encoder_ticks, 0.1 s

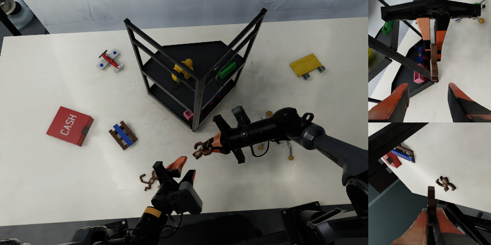R joints 13 102 -45 78 57 -2, 239 -18 139, -5 84 -54, -63 -44 -64, 8. L joints -96 71 -18 -84 -53 92, 178 48 170, 74 -52 -42, -65 -40 -64, 45. Camera 73 59 874, 31 -2 -95, -8 -100 -1
2199,3204,1534,2941,2697,2025,8,960,2855,1848,1091,1442,3097,45

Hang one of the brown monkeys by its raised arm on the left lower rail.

2206,3206,1527,2956,2700,2043,0,960,2855,1848,1091,1442,3097,44
